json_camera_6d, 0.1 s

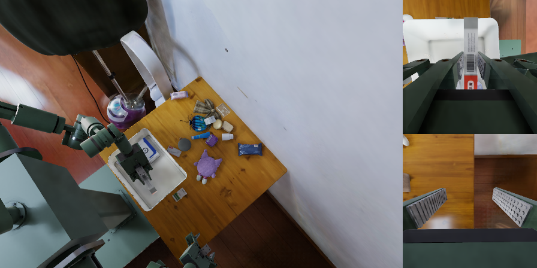R 16 456 1058, 22 7 97, 64 74 -20, 85. L -238 193 1094, 11 59 80, -80 53 -28, 24. Camera 1239, 0 -28 -96
{"right": {"position": [0.016, 0.456, 1.058], "rotation": [0.733, -0.669, -0.121, 0.642, 0.740, -0.198], "gripper": 0.085}, "left": {"position": [-0.238, 0.193, 1.094], "rotation": [0.585, 0.610, -0.535, -0.803, 0.528, -0.275], "gripper": 0.024}}

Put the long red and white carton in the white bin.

{"right": {"position": [0.016, 0.456, 1.058], "rotation": [0.733, -0.669, -0.121, 0.642, 0.740, -0.198], "gripper": 0.085}, "left": {"position": [-0.251, 0.234, 1.126], "rotation": [0.541, 0.643, -0.543, -0.837, 0.476, -0.270], "gripper": 0.023}}
